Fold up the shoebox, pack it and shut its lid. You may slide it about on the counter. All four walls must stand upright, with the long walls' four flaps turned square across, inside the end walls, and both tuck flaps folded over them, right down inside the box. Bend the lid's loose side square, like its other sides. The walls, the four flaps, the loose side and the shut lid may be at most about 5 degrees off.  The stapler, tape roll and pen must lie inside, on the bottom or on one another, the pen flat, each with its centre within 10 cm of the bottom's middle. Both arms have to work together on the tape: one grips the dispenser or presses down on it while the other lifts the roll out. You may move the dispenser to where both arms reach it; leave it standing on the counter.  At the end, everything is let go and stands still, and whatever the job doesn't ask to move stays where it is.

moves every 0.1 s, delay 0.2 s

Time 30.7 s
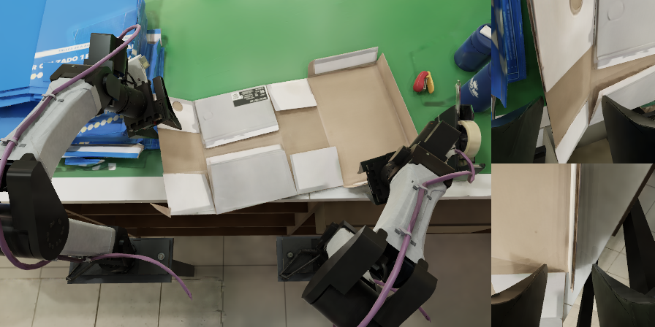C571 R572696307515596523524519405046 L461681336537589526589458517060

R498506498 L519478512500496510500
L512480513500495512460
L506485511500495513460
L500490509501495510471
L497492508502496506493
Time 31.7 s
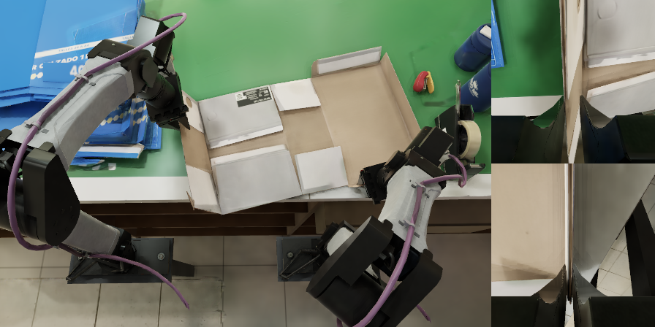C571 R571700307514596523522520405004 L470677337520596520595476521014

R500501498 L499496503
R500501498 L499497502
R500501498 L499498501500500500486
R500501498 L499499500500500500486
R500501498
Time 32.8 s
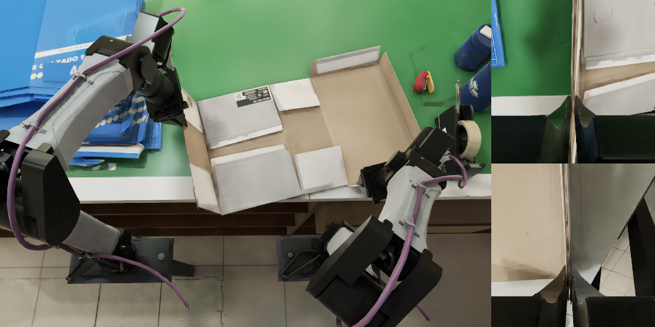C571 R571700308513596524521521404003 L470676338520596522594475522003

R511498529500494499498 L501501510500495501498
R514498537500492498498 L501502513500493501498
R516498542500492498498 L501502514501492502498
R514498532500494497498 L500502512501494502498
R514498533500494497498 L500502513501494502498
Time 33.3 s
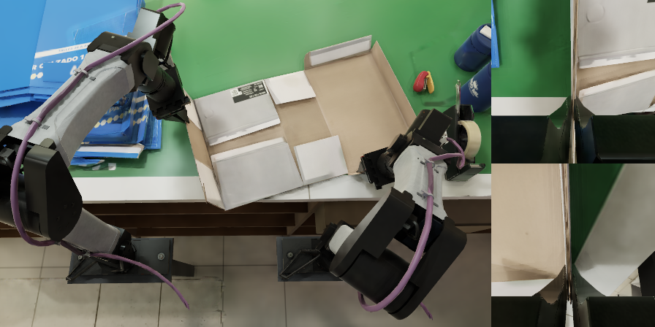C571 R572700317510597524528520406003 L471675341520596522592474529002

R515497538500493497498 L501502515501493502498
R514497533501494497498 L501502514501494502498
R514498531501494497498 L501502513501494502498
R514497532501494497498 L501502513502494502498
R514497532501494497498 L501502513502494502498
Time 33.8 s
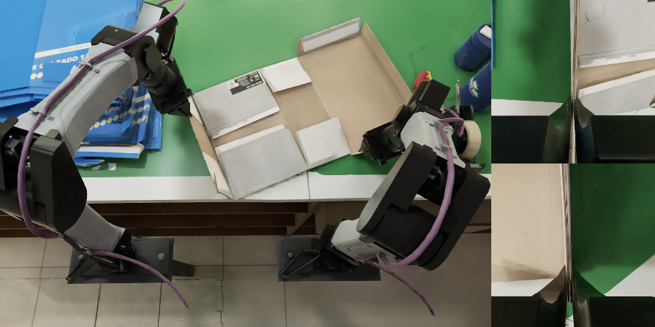C571 R575701329507597524536520409003 L472675344518596523590475537002

R513497526501495497498 L500502512502495503498
R511498518501498497498 L500502511502498503498
R510498513501499497498 L499503509502499503498
R509498509501499497540 L498503507502499503498
R509498508501499497540 L498503506502499502498
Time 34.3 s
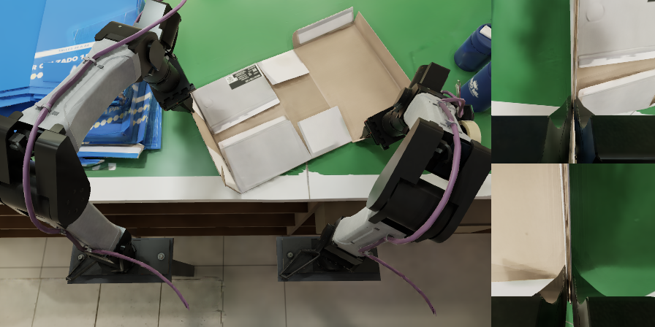C571 R576701338506597525541520411003 L473675347516596524587475541002

R507496509502501498530 L498503506
R505498507501502500505 L498503506
R505498507501503500500 L498503505
R506498507501503501500 L498502505
R505498507502503501500 L498503504
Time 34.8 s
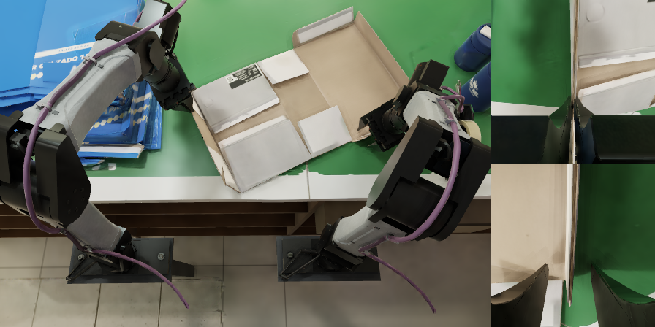C571 R577700338508597524545518413044 L472675347516596524587475541002

R504498508502503502500 L498503503
R503483508503503501500 L498503502
R501468508503503501500 L498503501
R502460510504503501500 L498503500
R496453519508503500500 L498502500
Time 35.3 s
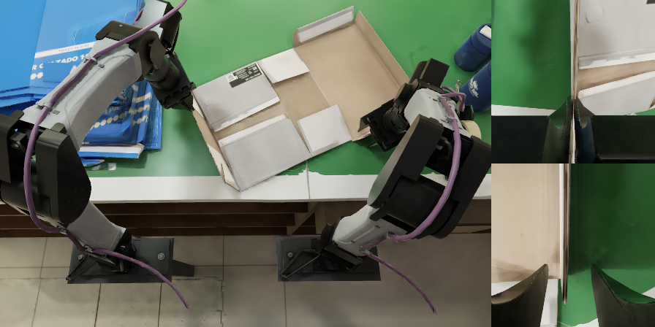C571 R577700337508598520545515412044 L472675348515595526588475541002

R487450524509503501500 L498503500
R487460522509503501500 L498503500
R480470526508504502526 L498503500
R471478526506504504526 L498502500
R464480530506504505514 L498503500
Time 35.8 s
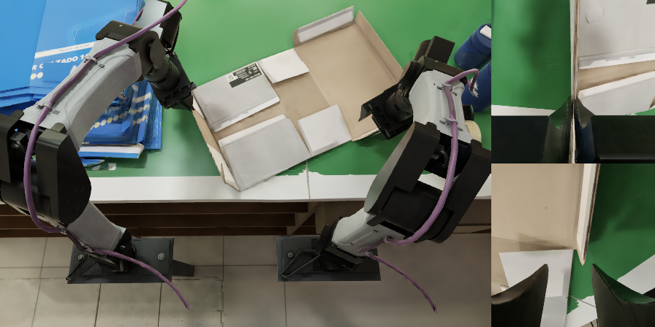C571 R574689339507598519546514412050 L472675348515595526588475541002

R462483531505505506500 L499503500
R461488530503506507500 L499502500
R459491530502506507500 L498502500
R471491523503507506500 L498502500
R471490523503507506500 L499503500
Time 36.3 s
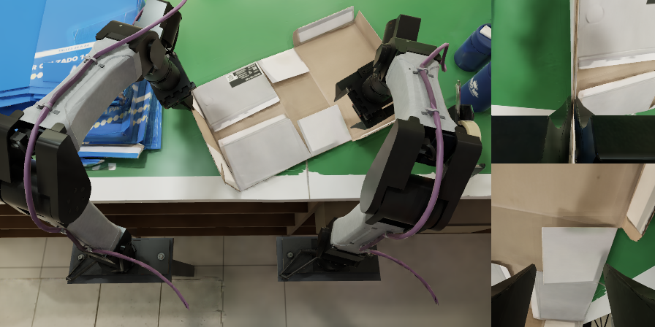C571 R560685348504598520547516413070 L472675348515595526588475541002

R468489525503507507500 L499502500
R460490529502505507500 L498503500
R469491522502505507500 L498502500
R469491522502506507500 L498503500
R466490524502506508500 L499502500
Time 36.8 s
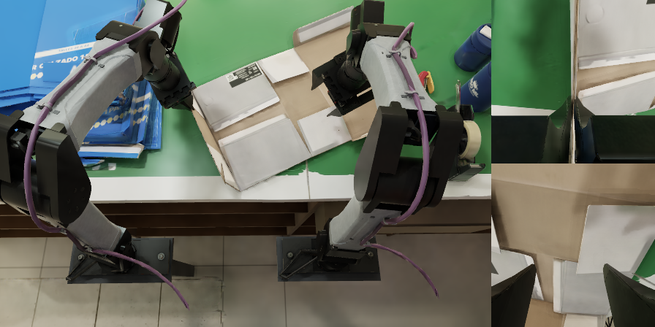C571 R547684355501598519546516413070 L472675348515595526588475541002

R458490528502505508500 L499502499
R468491521502505508500 L499502500
R467496519501505508500 L498502500
R464499519501505508500 L498502500
R462500519501504508500 L498503500
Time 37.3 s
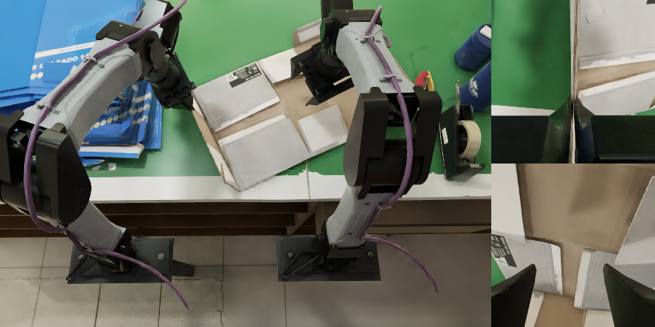C571 R535684361499598518544517412070 L472675348515595526588475541002

R466505515501504507500 L499503500
R474507514503505507500 L499503500
R478508512503505506500 L499502500
R483506506501504506500 L498502500
R487510500499504505500 L498502500
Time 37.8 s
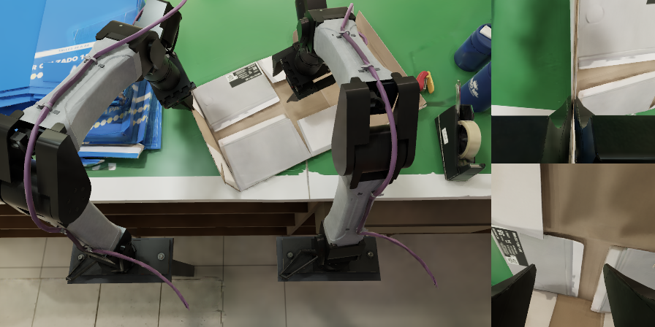C571 R525688366496598519544519412070 L472675348515595526588475541002

R490512499498503505500 L498503500
R491513498498503504500 L499503500
R491513498498503504500 L499502499
R491512497498503504500 L499503499
R492510497498503504500 L498503500
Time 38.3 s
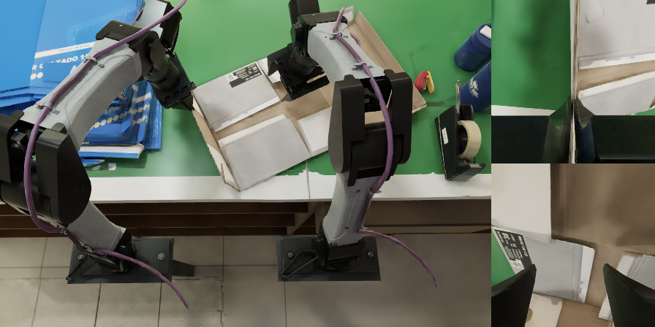C571 R522691368496598520542520412070 L472675348515595526588475541002

R493509498498503504500 L498502500
R493509498499503504500 L498503500
R493507498499502504500 L498503500
R494505497498502504500 L499502500
R494503498498502504500 L499502499
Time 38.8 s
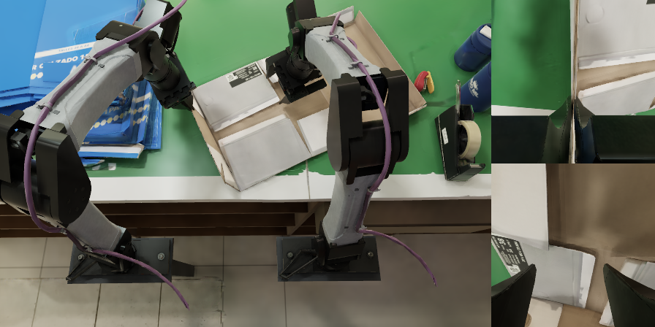C571 R522694368495598520542520412070 L472675348515595526588475541002

R494502498499502504500 L499503500
R494502498499502504500 L498502500
R494501498499502504500 L498502500
R494501498499502504500 L498503500
R495500499499502503500 L499502499
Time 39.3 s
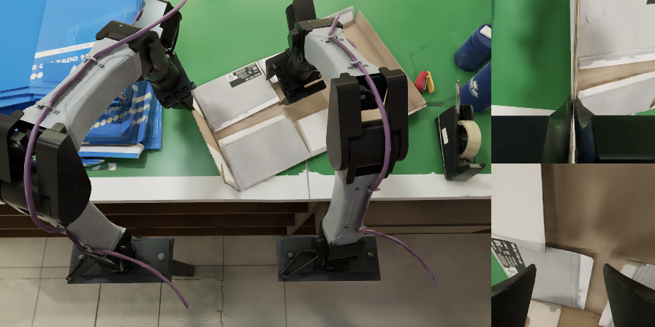C571 R522695367496598520542520411070 L472675348515595526588475541002

R496500499 L499502499
R498500500 L498503500
L498503500
L498502500
L499502499
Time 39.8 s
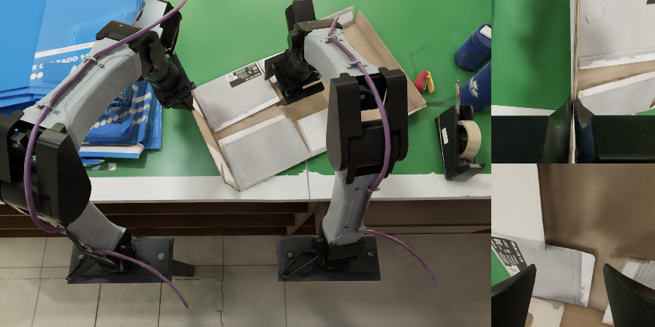C571 R521695367493598519539520410070 L472675348515595526588475541002

L499502499
R500503500 L498503500
R499506500500499500500 L498502500
R499508500 L498503499
R498509499 L499502499
R498509499 L499503499
R498509499 L498503499
R499506499 L498503500
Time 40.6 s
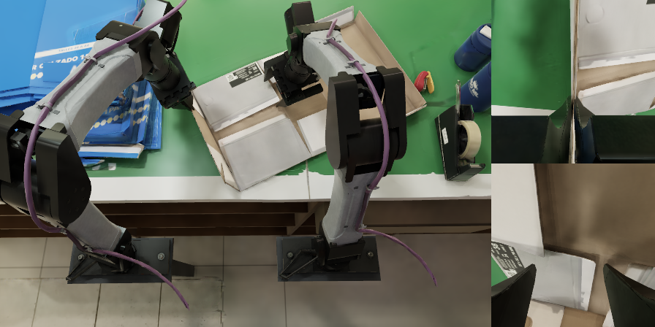C571 R520697367493598519539520410070 L472675348515595526588475541002

R500505499 L498503500
R500504499 L498502499
R500504499 L499502499
R498504502 L499502499
R497504505 L498502500
R495502508 L498503500
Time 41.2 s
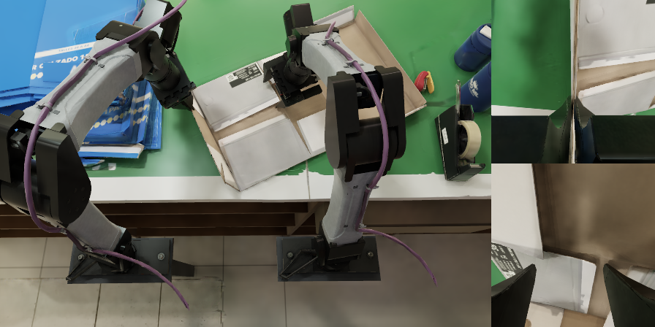C571 R520698367493598520540521411070 L472675348515595526588475541002

R494500511 L498503499
R494499512 L499502499
R495499511 L499503499
R496499509 L499503499
R497499508 L498503499
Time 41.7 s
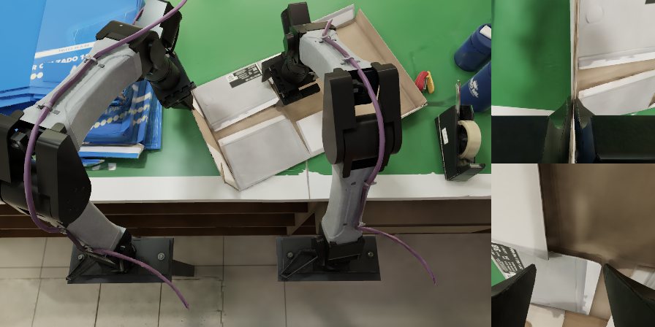C571 R519699368493598518540519410070 L472675348515595526588475541002

R497496507 L498503499
R497492507 L499503499
R497489507 L499503498
R498485507 L499503498
R498483509503500501500 L499503499
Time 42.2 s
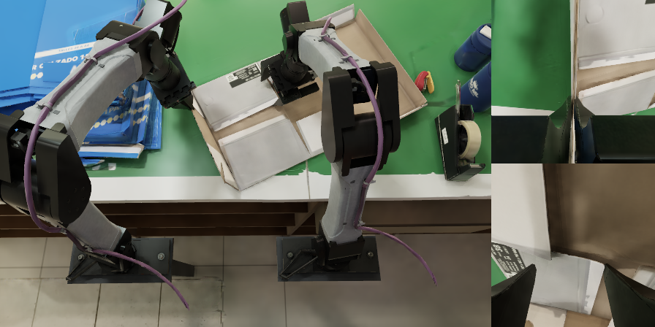C571 R518699369493598517540519410070 L472675348515595526588475541002

R498481512504500501500 L499503499
R497482513504500501500 L499503499
R496483515504500500500 L499503499
R494482517505500501500 L499503499
R492481518505500501500 L499503499
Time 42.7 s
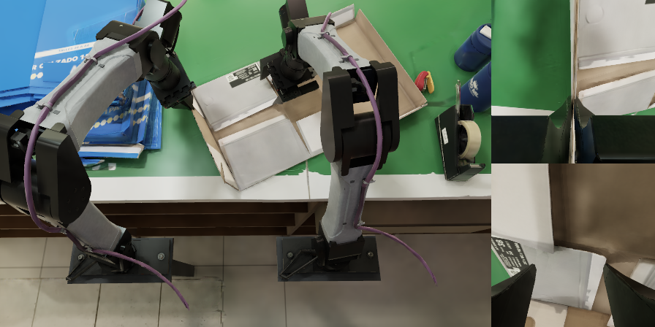C571 R518697369493598517540518410070 L472675348515595526588475541002

R489475519507500502500 L499503499
R487468521509500503500 L498503499
R486463523511500504500 L498503499
R487459524512500505500 L499503498
R488457527512501505500 L499503498
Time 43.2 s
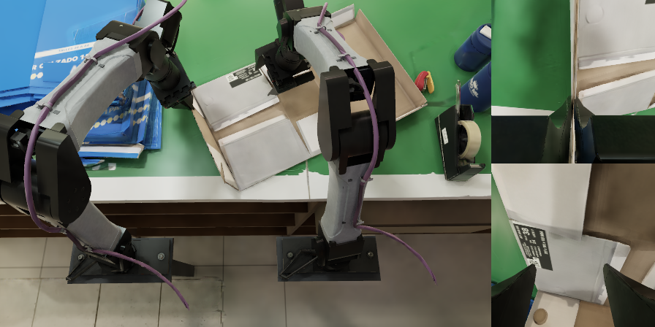C571 R514692374491597522541523412070 L472675348515595526588475541002

R487454529512501505500 L499503498
R486455531512500505500 L499503498
R485462530510500505500 L499503498
R486470530508500504500 L499503499
R485474531508500504500 L499503499
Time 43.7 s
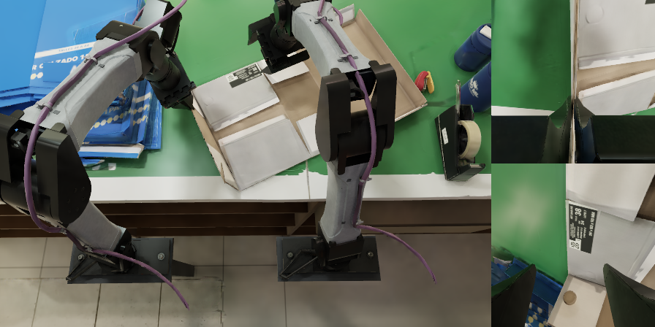C571 R509679384486593534539537415070 L472675348515595526588475541002

R485476533508500504500 L498503499
R485477532508500504500 L498503499
R489482523507501503500 L499503498
R490485520506501502500 L499503498
R491485521506500502500 L499503498
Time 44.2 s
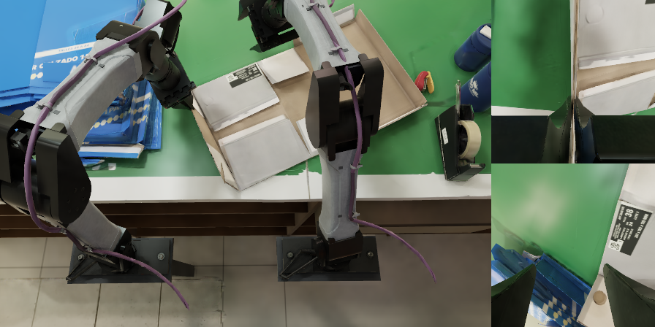C571 R503674395482589541537545419070 L472675348515595526588475541002

R491485523506500502500 L499503498
R493487518505500502500 L499503498
R494488515504500502500 L499503499
R495487513504500502500 L499503499
R495487512504500502500 L499503498
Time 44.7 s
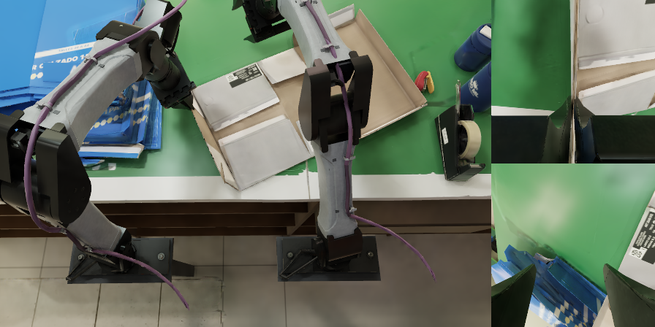C571 R500673402480587544536548420070 L472675348515595526588475541002

R495488511504500501500 L499503498
R495488511504500501500 L498503499
R495488511504500501500 L498503499
R497488508504500501500 L499503498
R499488506503500501500 L499503498
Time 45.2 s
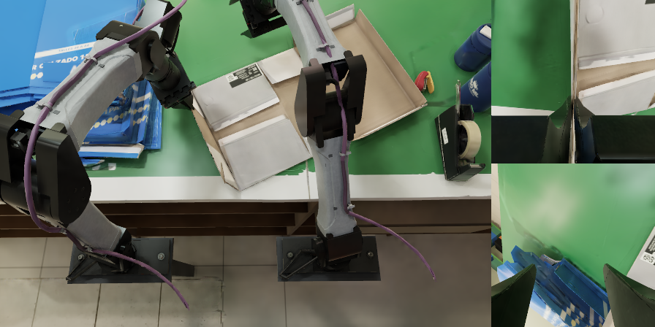C571 R498673406479586546535550421070 L472675348515595526588475541002

R499488504503500501500 L499503498
R499488504503500501500 L499503498
R499488504503500501500 L499503498
R499488504503500501500 L498503499
R499490503 L498503499
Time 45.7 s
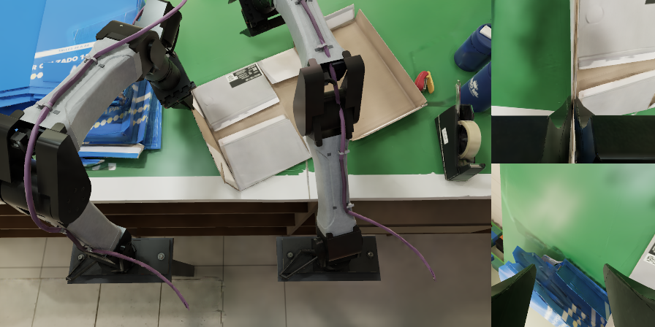C571 R497673406479586546535551421070 L472675348515595526588475541002

R500494502 L499503498
R500496501 L499503498
R500496501 L499503498
L499503498
L499503498
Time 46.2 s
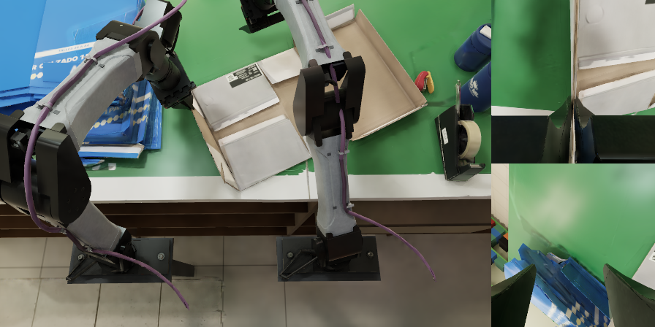C571 R497670407478585548535553423070 L472675348515595526588475541002

R501502499 L499503499
L498503498
R501502499 L498503499
L499503498
L499503498
L499503498
R501502499 L499503498
R501502499 L499503498
L499503498
L498503498
L498503499
R500498501 L499503498
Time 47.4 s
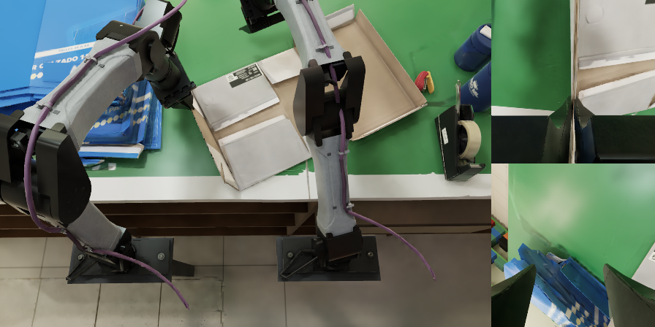C571 R497670407478585548535553423070 L472675348515595526588475541002

R500498500 L499503498
R507502488498501498500 L499503498
R514508475496501497500 L499503498
R520506465494501497500 L499503498
R515488476 L499503498
R517482479501500498500 L499503499
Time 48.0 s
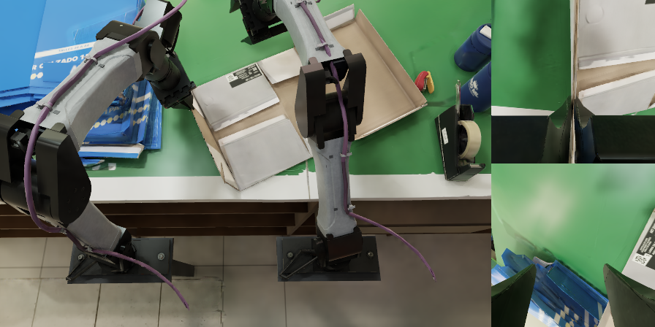C571 R499678401480589541536546419070 L472675348515595526588475541002

R520487475501499497500 L498503499
R523495466498499496500 L498503499
R518493477499499497500 L499503498
R518493478499499497500 L499503498
R520496473499499496500 L499503498
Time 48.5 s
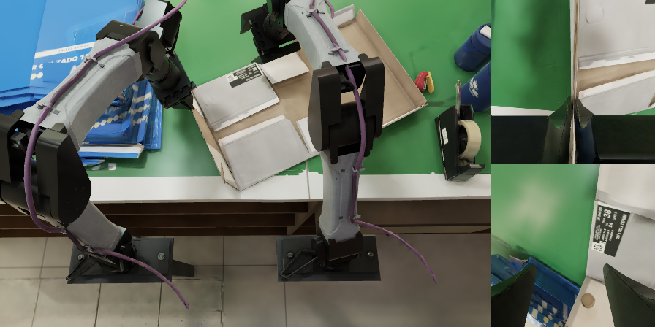C571 R505680389483592535536539415070 L472675348515595526588475541002

R523499466497499495500 L499503498
R518494478500499496500 L499503498
R518497479500499496500 L499503498
R520504474498499495500 L499503498
R520505475497499495500 L499503498
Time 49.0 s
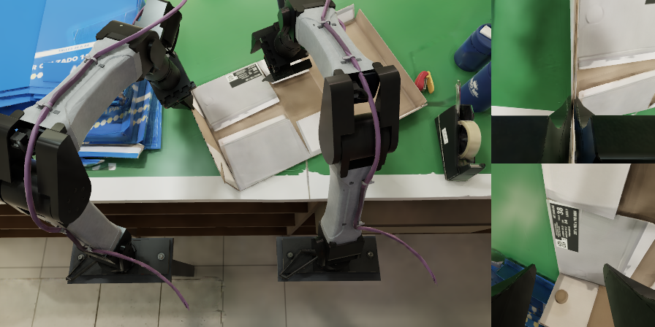C571 R512684378485595528537531413070 L472675348515595526588475541002

R518509482500499496500 L498503499
R515514486503499497500 L498503499
R513517488503499497500 L499503498
R511517491502499497500 L499503498
R508507497502499497500 L499503498
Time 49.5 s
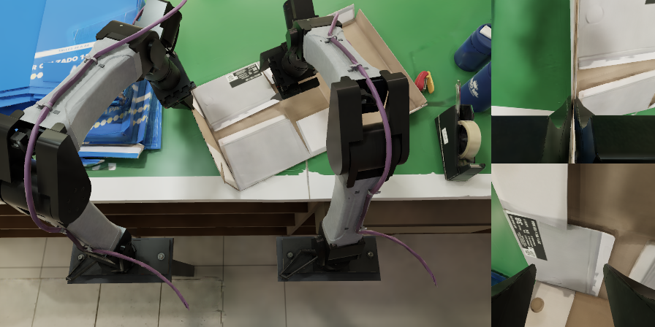C571 R517692369487596524538527411070 L472675348515595526588475541002

R507503499502499497500 L499503498
R506503502503499498500 L499503498
R506506501502499498500 L499503498
R506507501 L499503498
R505504501 L499503498
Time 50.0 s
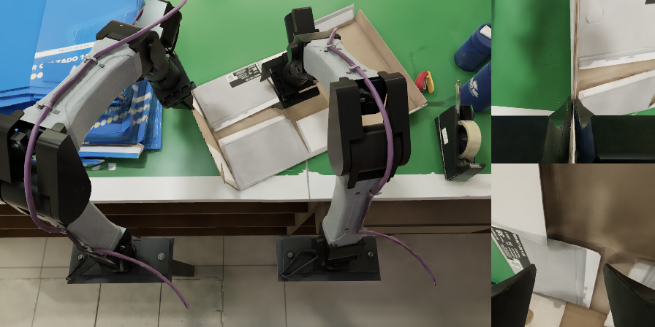C571 R518697367487596525538528412070 L472675348515595526588475541002

R505503500 L498503499
R504503502 L498503498
R502503505 L499502498
R501503508 L499503498
R500502511 L499503498
R501500511 L499503498
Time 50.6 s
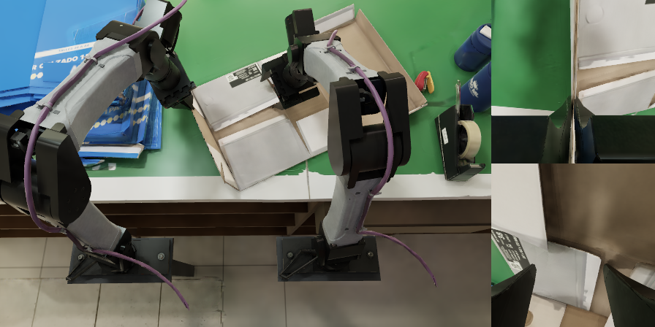C571 R518698367487596525538528412070 L472675348515595526588475541002

R501500512 L499503498
R500500513 L499503499
R500500512 L499503498
R500500511 L499502498
R500500511502500498500 L499503498
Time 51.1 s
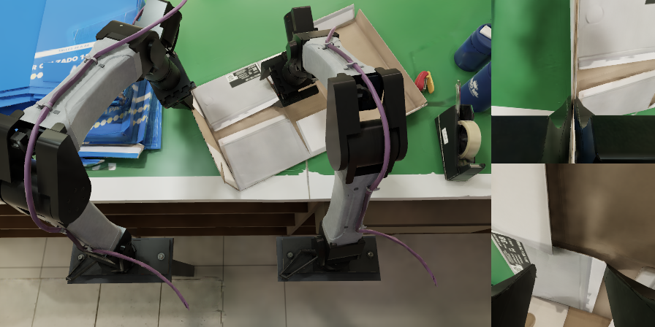C571 R517698369487596524538527412070 L472675348515595526588475541002

R501500510502500498500 L499503498
R501500508 L499503497
R501500506 L500503495
R501500506 L500503495
R501500505 L500503495
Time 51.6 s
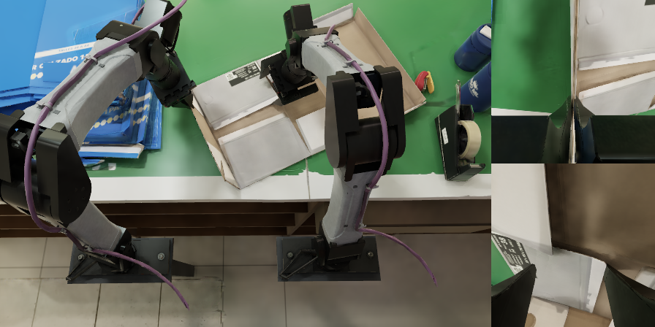C571 R517698370488596524539527412070 L472675349514595528588475541002

R501500504 L500503495497501500498
R501500504 L500503494497501500498
R501500503 L500503494497501500498
R501496503 L500503495497501500498
R501493503 L500502494497502500498
R501490503 L500503494497502500498
R501486503 L500503494497502500498
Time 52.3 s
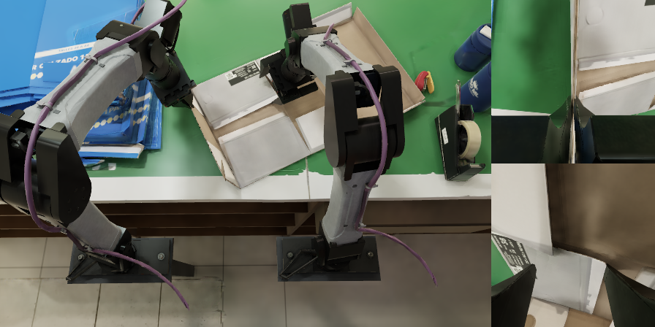C571 R517698371489596525539527412070 L472675350514595528587475542002

R500485504 L500502494497502500498
R499486505 L500503494497502500498
R497485508 L500502494497502500498
R494485511 L500503494497502500498
R490481516502500500500 L500503494497502500498
